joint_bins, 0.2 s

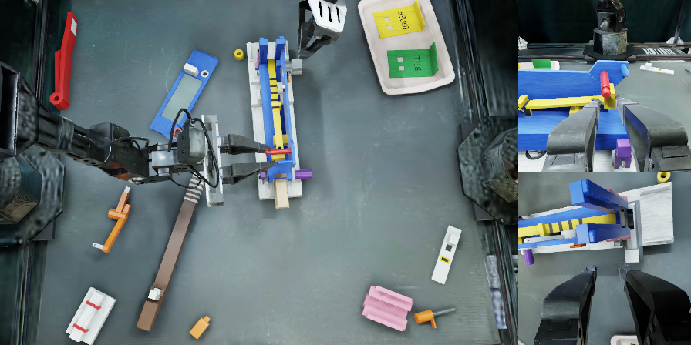R joints -43 15 5 33 69 -46, 207 -80 125, -33 38 -86, 92 -6 -38, 18. L joints 2 23 50 -1 -72 -2, 18 -12 107, 4 -100 -2, -100 -4 4, 12. Camera -199 8 874, 24 0 -97, -4 -100 -1

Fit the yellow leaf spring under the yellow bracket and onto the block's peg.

128 128 128 128 128 128 78 133 128 128 133 127 127 0
